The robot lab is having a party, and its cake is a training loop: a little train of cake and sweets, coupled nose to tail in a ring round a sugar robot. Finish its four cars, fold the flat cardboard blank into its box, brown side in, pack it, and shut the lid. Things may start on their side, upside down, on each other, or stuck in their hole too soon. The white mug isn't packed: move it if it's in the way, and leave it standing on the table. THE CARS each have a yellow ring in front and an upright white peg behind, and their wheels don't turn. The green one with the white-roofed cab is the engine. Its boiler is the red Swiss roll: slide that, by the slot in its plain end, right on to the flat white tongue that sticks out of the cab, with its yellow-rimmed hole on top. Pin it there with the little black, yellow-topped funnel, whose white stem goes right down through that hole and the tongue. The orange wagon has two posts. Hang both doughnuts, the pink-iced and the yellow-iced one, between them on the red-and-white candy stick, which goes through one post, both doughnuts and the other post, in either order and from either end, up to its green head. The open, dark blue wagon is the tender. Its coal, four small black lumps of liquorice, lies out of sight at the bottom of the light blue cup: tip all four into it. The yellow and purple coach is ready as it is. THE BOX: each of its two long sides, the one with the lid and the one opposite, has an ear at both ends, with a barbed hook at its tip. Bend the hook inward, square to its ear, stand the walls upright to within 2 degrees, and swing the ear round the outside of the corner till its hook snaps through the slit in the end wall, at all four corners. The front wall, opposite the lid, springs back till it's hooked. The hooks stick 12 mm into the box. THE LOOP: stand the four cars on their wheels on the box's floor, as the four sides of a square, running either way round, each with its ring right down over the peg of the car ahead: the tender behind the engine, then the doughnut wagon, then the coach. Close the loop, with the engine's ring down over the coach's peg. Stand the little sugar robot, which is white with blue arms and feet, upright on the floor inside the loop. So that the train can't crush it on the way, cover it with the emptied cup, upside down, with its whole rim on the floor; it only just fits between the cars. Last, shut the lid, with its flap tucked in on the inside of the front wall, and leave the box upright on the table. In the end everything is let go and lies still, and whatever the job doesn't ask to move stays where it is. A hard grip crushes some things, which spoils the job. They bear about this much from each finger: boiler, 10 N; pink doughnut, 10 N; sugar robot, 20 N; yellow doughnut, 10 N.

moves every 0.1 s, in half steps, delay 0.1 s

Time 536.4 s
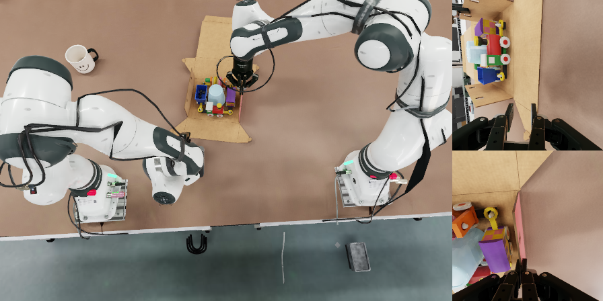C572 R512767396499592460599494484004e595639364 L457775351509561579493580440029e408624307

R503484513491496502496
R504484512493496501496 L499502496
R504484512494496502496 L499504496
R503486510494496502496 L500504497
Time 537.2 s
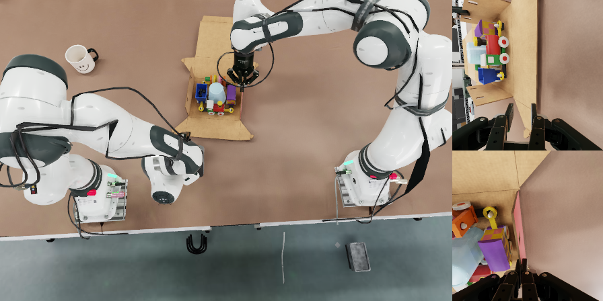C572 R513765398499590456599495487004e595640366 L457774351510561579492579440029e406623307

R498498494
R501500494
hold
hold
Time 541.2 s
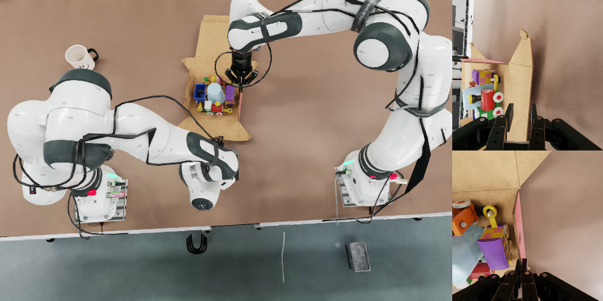C572 R511762396501590456599492485004e595640365 L491777348514559580504580440029e423635307

R497494512499496493496 L508514501
R497494512498496491496 L507516502
R498496514499496493496 L508514504
R498498514499496493496 L508508504
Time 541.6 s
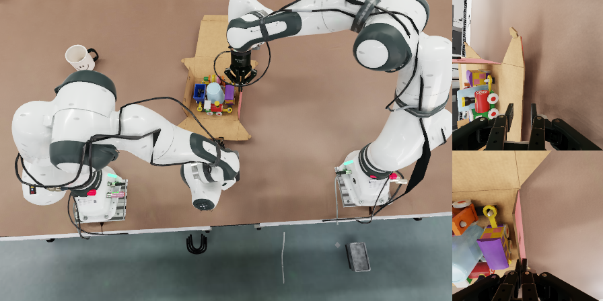C572 R511761396502590456598490485004e594640365 L491780348513559580503580440029e425637307

R500500513499496493496 L509502505
R500502513499496493496 L511498504
R500504513499496493496 L510496503
R500504513499496493496 L510496503
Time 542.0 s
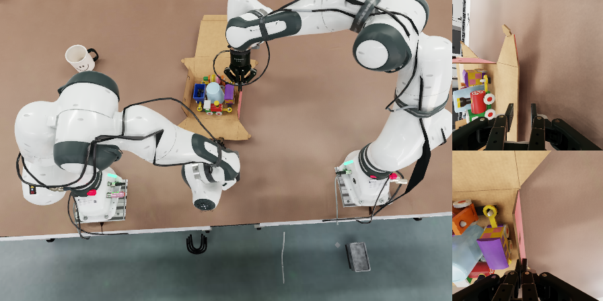C572 R511760396503590456598490485004e594640364 L491781348513559580503580440029e426638307

R500506513498496494496 L508496504
R500508513499496496496 L507496502
R500510513 L507496499
R499512508 L506498498
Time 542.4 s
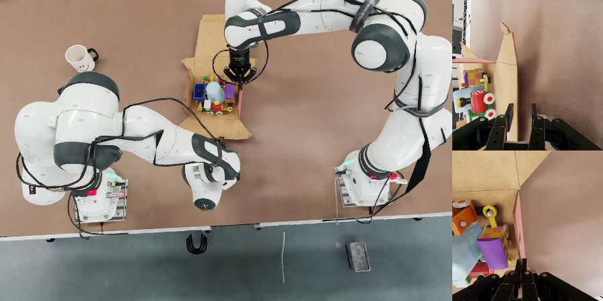C572 R511759397505590456598488487004e594640365 L491781349513558580503581441029e426638307

R496508505 L504498499
R497504502 L502500499
R496500501
R497496500
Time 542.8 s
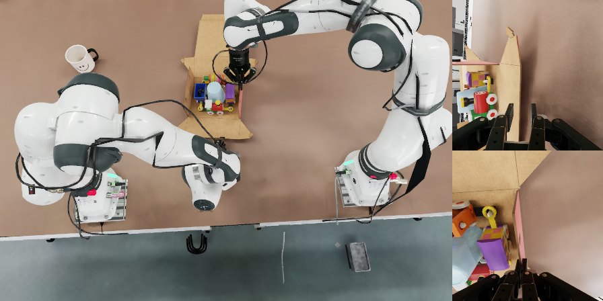C572 R511761398506589456598487487004e593642366 L492781348515558580503581441029e426638307

R497496500
R497496500
R497496500
R497496500
R497496500
R499496498
R499496498
R499496498
R499496498 L499502506
R499498498 L500502513
R499498498 L501502517
R499498498 L502502522
R499498498 L501502524
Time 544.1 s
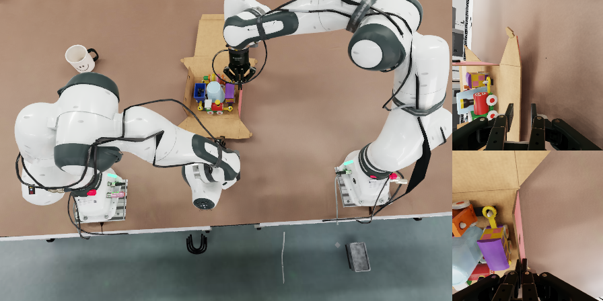C572 R511761398506590456598487487004e593642366 L492781350515558580503581441029e426638307

R500498497 L501502524
L502502519
L503504518
L503502518
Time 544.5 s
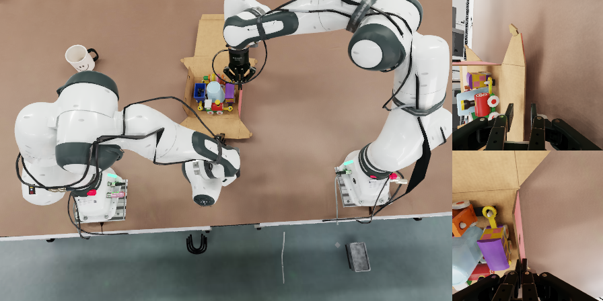C572 R511761398506590456598487487004e593642366 L492781352515557581503581442029e426638308

L504502515
L505502519
L506502521
L506502518
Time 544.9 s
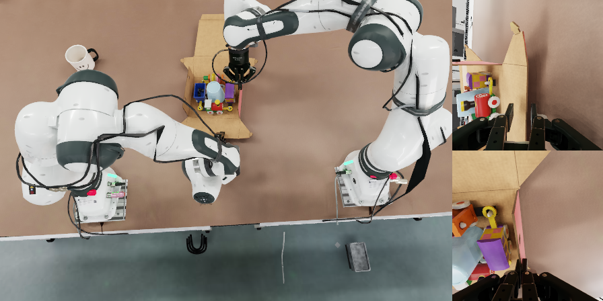C572 R511761398506590456598487487004e593642366 L492781354515557581503581442029e426638308

L505502514
R500500497 L506502508
L506502505
L505502504
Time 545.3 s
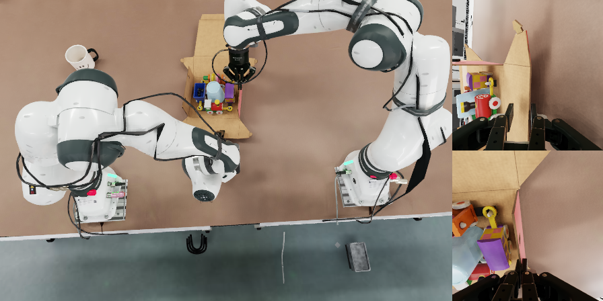C572 R511761398506590456598487487004e593642366 L492781356515557580503581442029e426638309

L506502505
L505502504
L504502502
hold
hold
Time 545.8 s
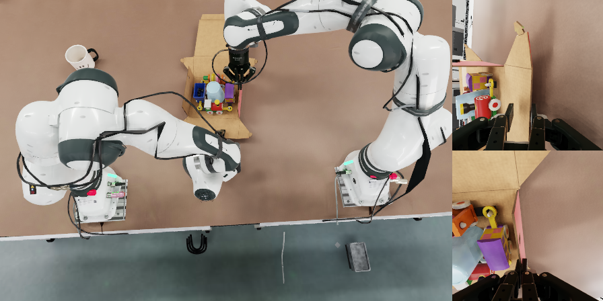C572 R511761398506590456598487486004e593642366 L493781357515558580504581441029e426638309

hold
hold
hold
hold
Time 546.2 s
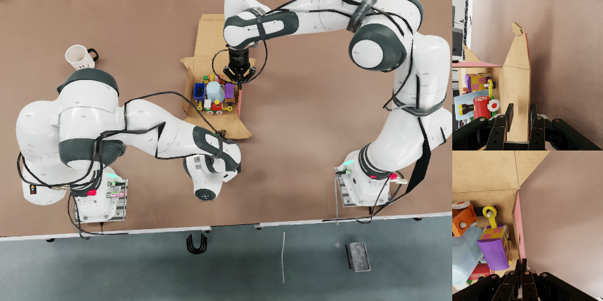C572 R511761398505590456598487486004e593642366 L493781356515558580503581441029e426638310

hold
hold
L496500501500500500490
L493500498497500500490
L493498498491500502491
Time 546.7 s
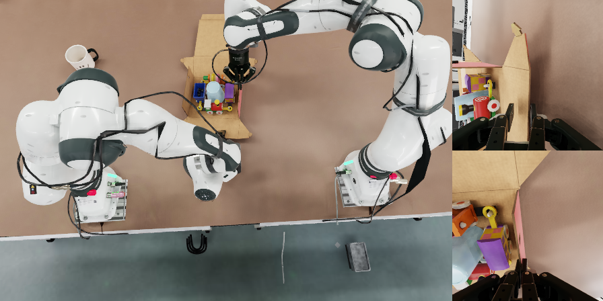C572 R511761398505590456598487486004e593642366 L493781356515558580503581441024e426638310

L493494501487500503500
R503500498 L492490503484500502500
R503502498 L494482505486500501500
R503504498 L491480505482500503500
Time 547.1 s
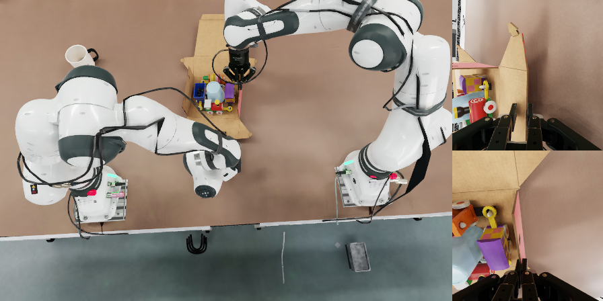C572 R511761398505590456598487486004e593642366 L494782356515562577501578437019e425637311

R503506498500498503496 L488478504481500505500
R502508496 L486478505479500506500
R502510496501498507496 L485480507478498507500
R502514493502498509496 L484480505477498510500
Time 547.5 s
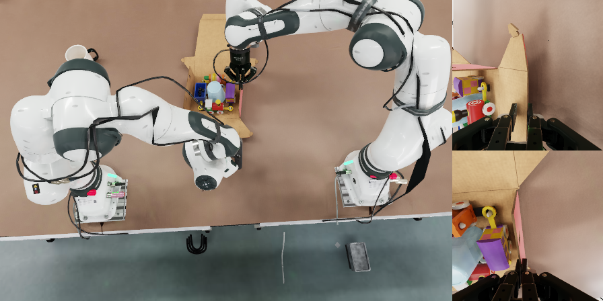C572 R512761398505590456598488486004e593642366 L495781357515569571498572430019e423635314

R502516493500500510496 L484482505476498511500
R504516492500500510496 L485482507476498511500
R504516492500498510496 L486482508475496510500
R502516493500498510496 L487482510475496510500
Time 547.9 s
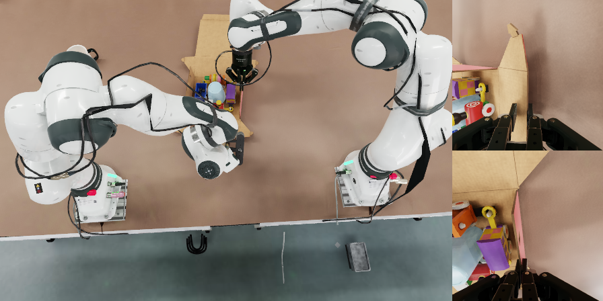C572 R512764398501590456599492486004e595641366 L494781357512578561493562422019e420633317

R504514495502498509496 L487482510475496510500
R502514493502498509496 L489482511475496510500
R502512493502498509496 L490482510476494508500
R502508493501498507496 L490482510479494506500
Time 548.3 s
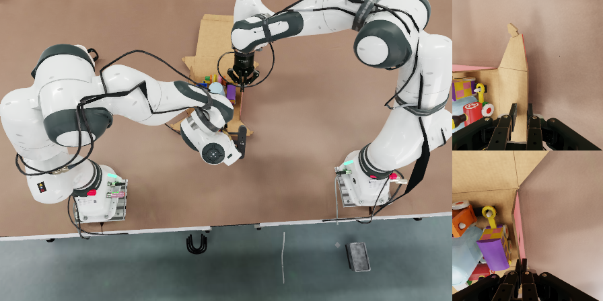C572 R513766398498590456599495486004e596640367 L494780357507586550490551414019e417632320

R501506494 L490482510481494505500
R499502493 L492484509487496503500
R499502493 L491484507488496501500
R499502493 L491486507493496501500
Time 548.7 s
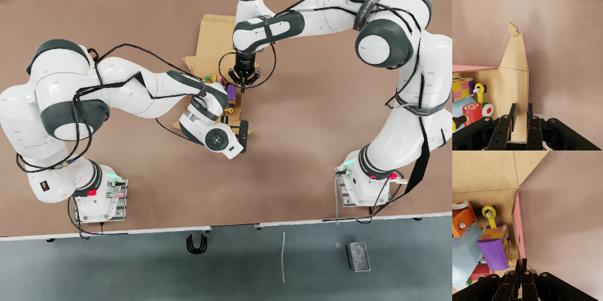C572 R513767398496590456599497486004e597640367 L494779358505590542489543410019e415631323

R499502493 L489488506496496501500
R498502494 L489490506
R498502494 L489490506
R498502494 L489490506
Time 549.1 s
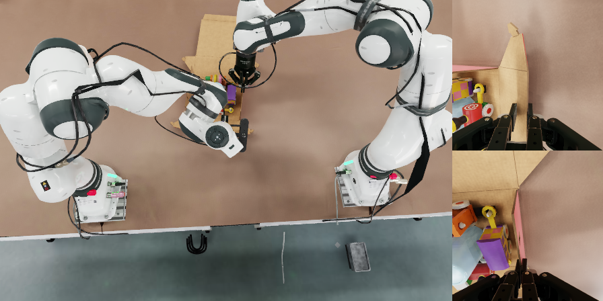C572 R514767398496590456599498486004e597640366 L494779358505591541489541410019e414631324

R498502494 L489490506
R498502494 L491492505
R496502495 L491494502
L492496499
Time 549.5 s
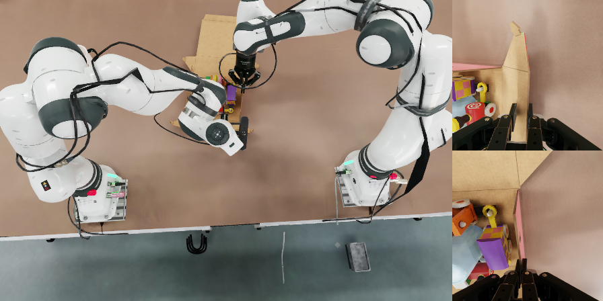C572 R514767398496590456599498486004e597640366 L494778359504592540490540409019e414631324

L494498495
R499502506 L498498494
R499502506 L502500493
R501502507 L502500493
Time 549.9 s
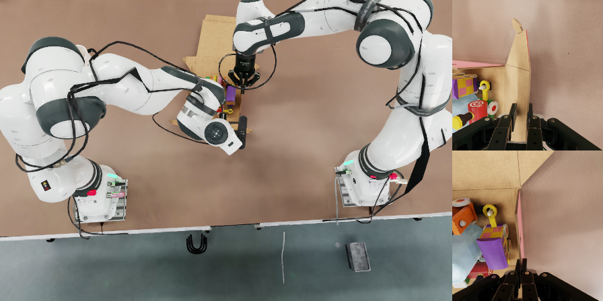C572 R513767397496590456599498487004e597639366 L493777360504591540491540409019e413630324

R501502507 L502500493
R501502507 L504500495
R501502507 L504500495
R501502507 L504500495
R501502507
R501502507
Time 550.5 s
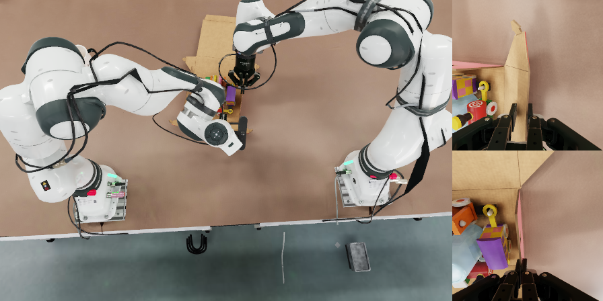C572 R513767397496590456599498487004e597639366 L493777359504592540490540409019e413630323

R501502507
R501502507
R501502507
R499502506
R499502506
R499502506
R499502506
R499502506
R500502503
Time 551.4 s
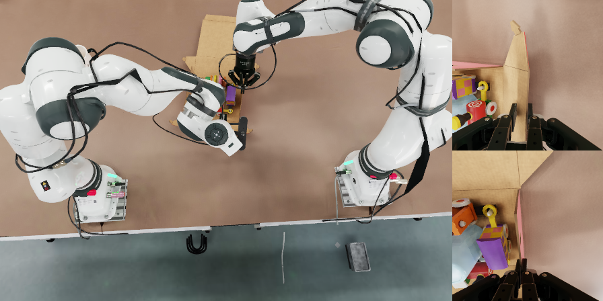C572 R513767397496590456599498487004e597639366 L493777359504591540490540409019e413630323

hold
hold
hold
R498502501500500500516 L501500502500498500513
R498502501500500500516 L501502502500498500513
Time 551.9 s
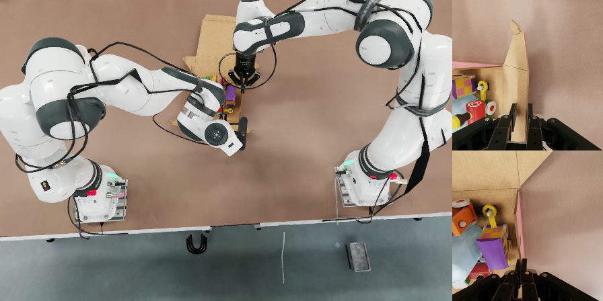C572 R513767397496590456599498486004e597639366 L493777359504591540490540409019e413630323

R500474513502500499516 L492502499503500500513
R502446522502500499505 L483500498506504498500
R503434520 L478500497507504499500
R511432501502506496500 L459498499507504499500
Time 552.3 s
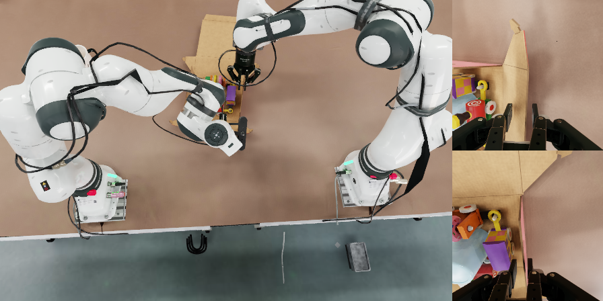C572 R513765400495590457599499485019e597639366 L493778359504591540491541409033e413630323

R519438482505514494500 L446496502506504498500
R525452463507522489500 L432496507505504496500
R530462447509528488500 L425496508
R531472435511532489500 L421496506
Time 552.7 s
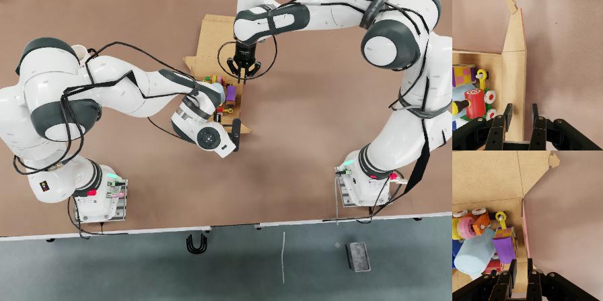C572 R512757403494592461598498479019e599636363 L486778359504590543490543410033e411628322

R533480429514536489500 L420494504
R537484423517542487500 L421494503
R543486421519546485500 L423494502
R544488420522550486500 L422496504
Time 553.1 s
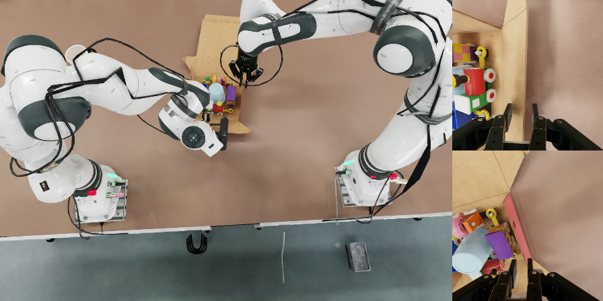C572 R514755398492594467593495465019e601630356 L476778361504590544490544411033e407626321

R547490420523550484500 L422496504
R551494422523552484500 L421496506
R554496426525550483500 L421494506
R550498446520534487500 L442494504
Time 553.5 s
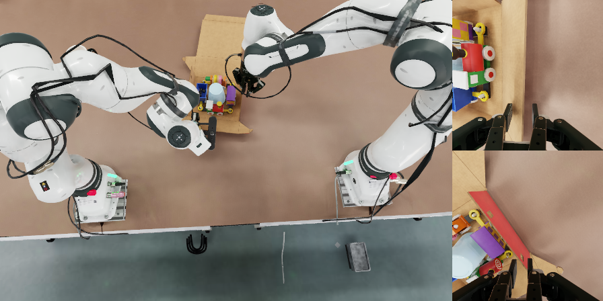C572 R516755387491598480579494439019e604624344 L464778362504590544490544411033e402623320

R550502454520532487500 L464492500
R548504460520532487500 L483492498
R546506464519530488500 L493494498
R540508464517524489500 L494496499
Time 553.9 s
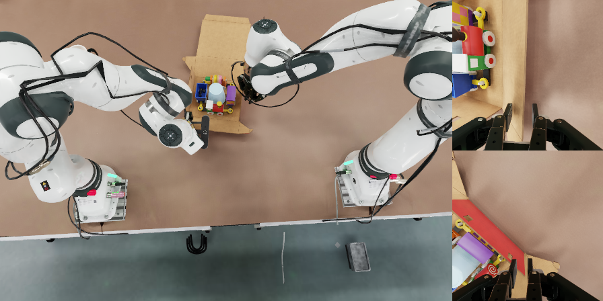C572 R519755381493599488566496425019e607621338 L459778362504590544490544411033e399622320

R538510468515520491500 L494498499
R535510473515516491500 L493498498
R534510476513514490500 L494498499
R533508477511512491500
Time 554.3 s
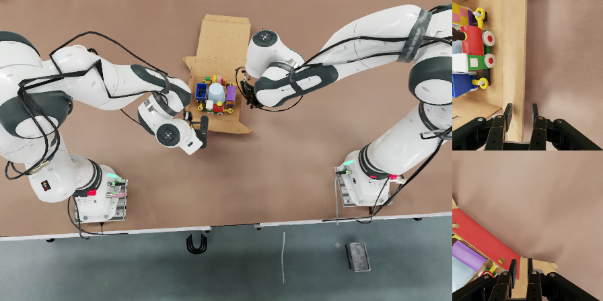C572 R521757377496600494557497418019e607620335 L459778362505590543489544411033e398622320

R530506477512512493500
R530506480512512493500
R528504481511508494500
R526500485509504495500
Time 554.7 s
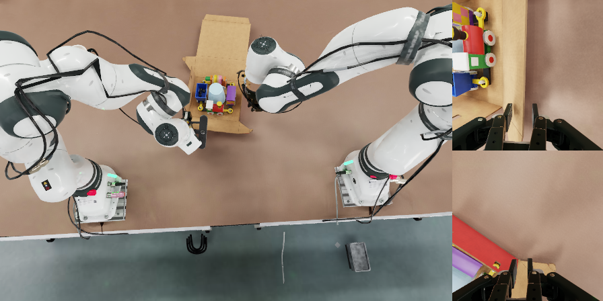C572 R522759375498600496552498415019e607620335 L458777362506590543489544411033e397621320

R524496489508502497500
R524494492508500497500
R524494492508500497500
R524496492508500497500
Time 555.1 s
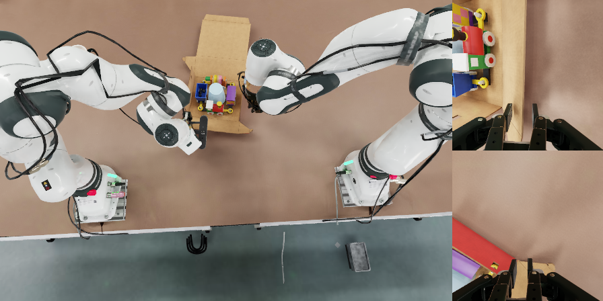C572 R522759374498600497551498414019e607620334 L459777362506590543489544411033e397621320

R521496491506500498500
R515496491
R508496494
hold
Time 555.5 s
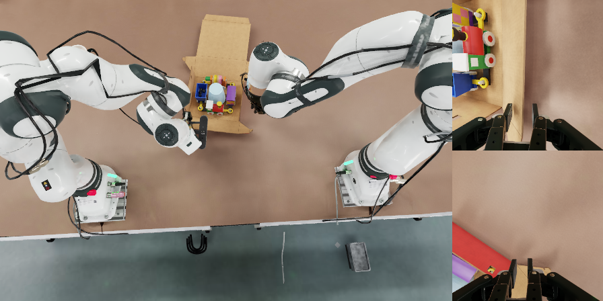C572 R525759373499600500551500414019e609619332 L459777362506590543489544411033e397621320

hold
R497502502
R497504502
R497504502
R497504502
R497504502
R497504502
R497504502
R497504502
R497504502 L502500503496500501485
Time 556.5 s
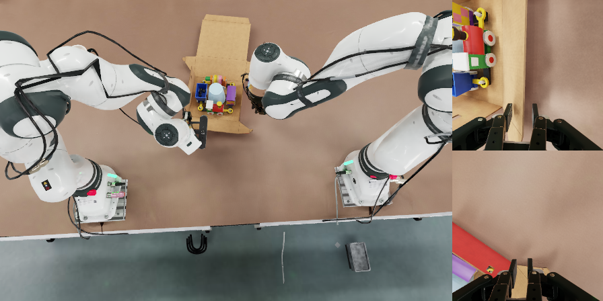C572 R526758373499600500551501414019e610619331 L458777362506590543489544411033e397621320

R497504502 L503498508491500502485
R496504501 L503498508491500502486
R496504501 L505498504491500502500
R496504501 L506494505486500501500
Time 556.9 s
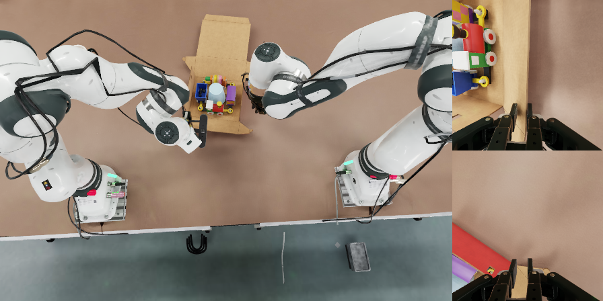C572 R526759373499600500550501414019e610619331 L458777363505590542489543410018e397621320

R496502501 L509490505477502503500
R496500501 L509486508471502502500
L508482514470502500500
L505480514470502500500
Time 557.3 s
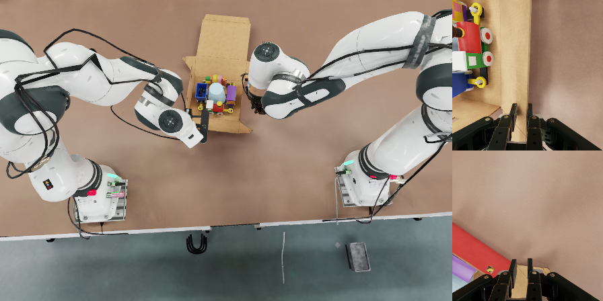C572 R525759373499600500550500414019e609619332 L458777363503594535489535407018e396621321

L503480510468502502500
L503480513464502500500
L502480516460502501500
L503480518458502502500
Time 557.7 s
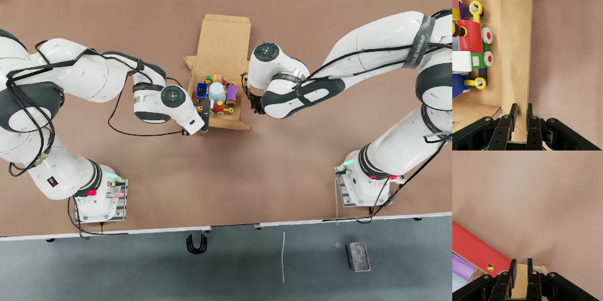C572 R525759373499600500550500414019e609619332 L459774365501599516489516402018e393620322

L503480518458502505500
L506482521456502506500
L513484523454502503500
L521488524453502501500
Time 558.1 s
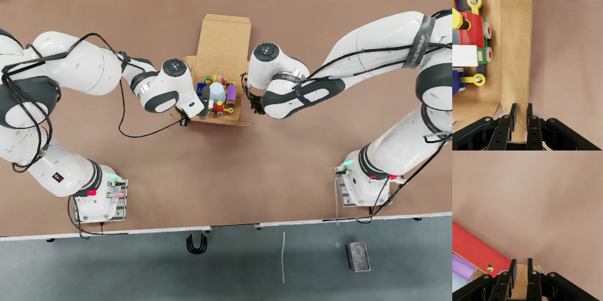C572 R525759373499600500551500414019e609619332 L457771368498600495489495401018e392620324

L527496525452502500500
L530502525452502500500
L532506525452500500500
L533510520465500497500
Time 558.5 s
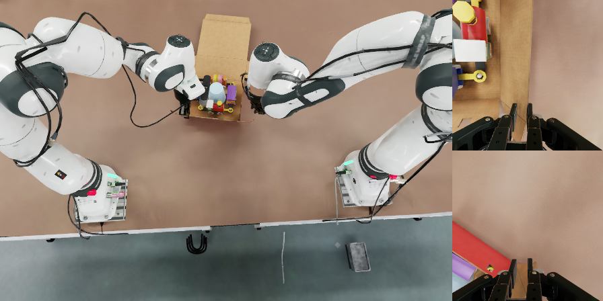C572 R525759373499600500550500414019e609619332 L456768371494596474489473404018e393623330

L535512519468500495500
L533512517469500493500
L532510515468500495500
L532508518468500495500
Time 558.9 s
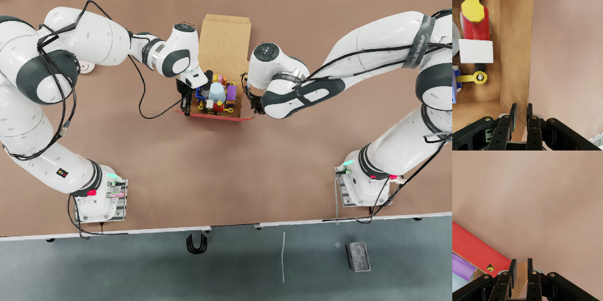C572 R525759373499600500551500414019e609619332 L456768373491591460491459409018e396627339

L532508521467500493500
L532508521467498493500
L532510518474498492500
L531510514481498492500
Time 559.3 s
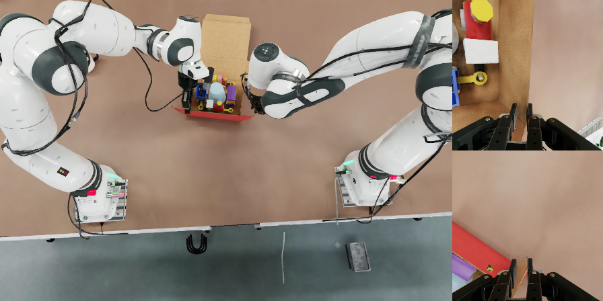C572 R525759373499600500551500414019e609619332 L457767375490586450491449415018e397632345

L532512508488500491500
L530510502491500489500
L527508499493500491500
L524506499493500491500
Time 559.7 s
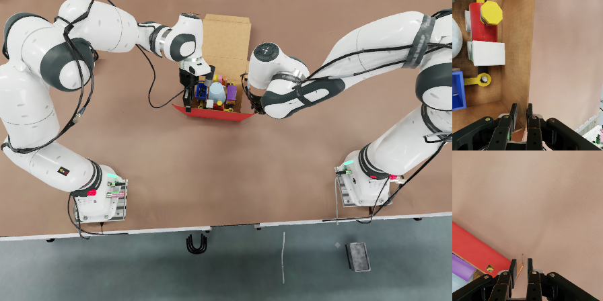C572 R525759373500600500551500414019e609619332 L458768377490583445492444417018e399635349

L520506500494500492500
L514504502496500495500
L510504500
L507504499
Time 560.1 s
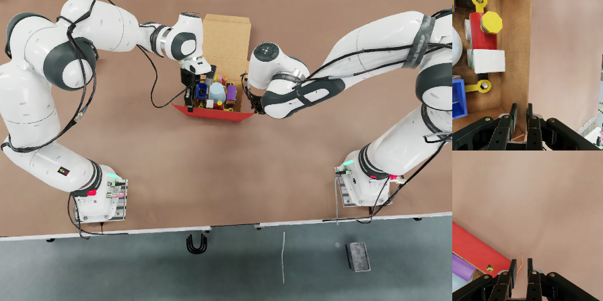C572 R525759373500600500551500414019e609619332 L460768377493582443490442419018e399636350

L506504498
L505504496
L505504496
L505504496
L503504498
L503504498
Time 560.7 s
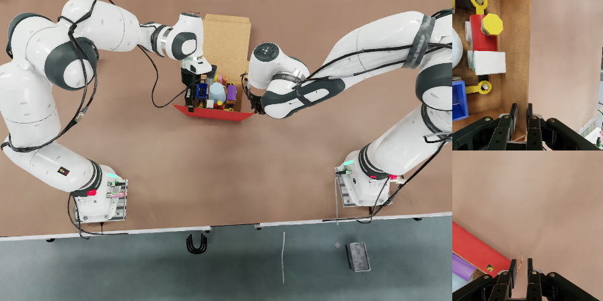C572 R525759373500600500551500414019e609619332 L460768377493581442490442419018e399636350

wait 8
R500498500500478500500
R500498500500456500500
R500498500500422500500
R500498500500398500500
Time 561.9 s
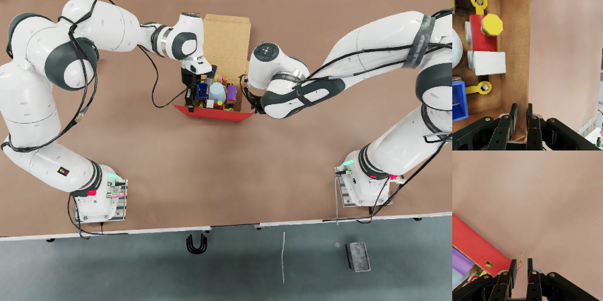C572 R525759373500600500563500422019e609619332 L460768377493582442490442419018e400636350

R500498500500380500500
R500498500500370500500
R499498498500364500500
R499500498500362500500
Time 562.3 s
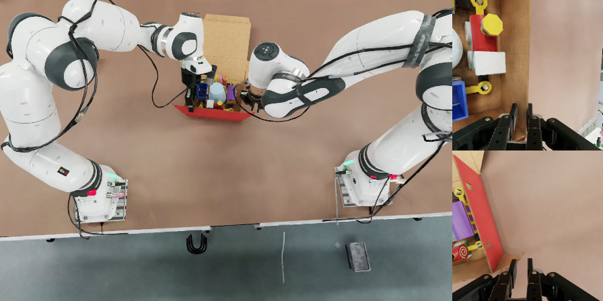C572 R525759373500600499597500474019e609619332 L460768377493582442490442419018e400636350

R497500500501360502500
R497500500501360502500
R497500500503360500500
R497500500503360500500
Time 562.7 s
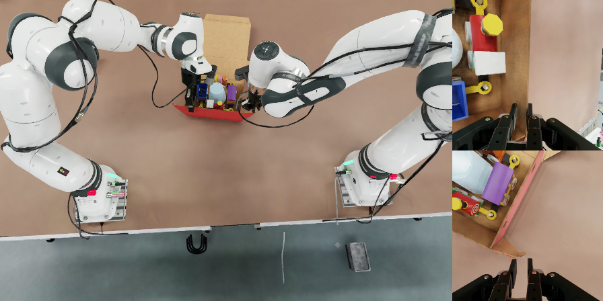C572 R525759373500600499592501539019e609619332 L460768377493582442490442419018e400636350

R497500500502360499500
R497500500500360500500
R498500501500364500500
R497502502500366500500
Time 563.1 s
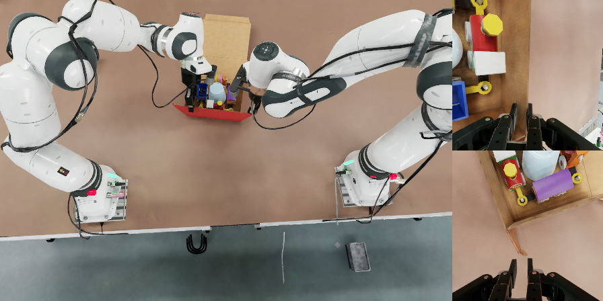C572 R526759373500600499533501595019e609619333 L460768377493582442490442419018e400636350

R497502500500380500500
R496502498500392500500
R494502499500430500500
R494502499500462500500
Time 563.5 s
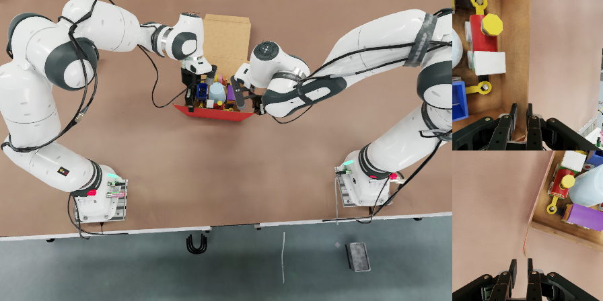C572 R526759373500600499471501596019e610619333 L460768377493582442490442419018e400636350

R496502501500484500500
R496502501500494500500
R496502501
R496502501
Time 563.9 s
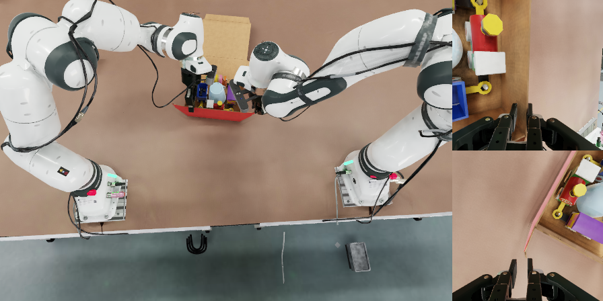C572 R526758373500600499461501592019e610619333 L460768377493582442490442419018e400636350

R496504501
R497504500
R497504500
R497504500
R497504500
R497504500
R497504500
R497504500500486500500
R497504500500470500500
